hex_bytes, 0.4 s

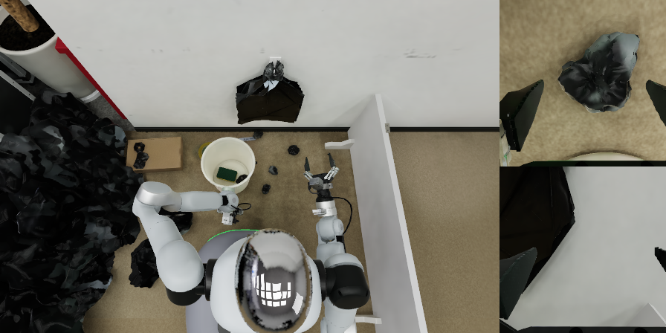R 277 1088 425, -13 -20 97, 79 -61 -2, 100. L -101 1523 260, 0 100 0, -100 0 9, 90. Camera 1557, 0 95 33, 100 0 0

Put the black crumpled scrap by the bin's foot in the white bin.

8008008008008008000007F97FF8B57F67FA81A339
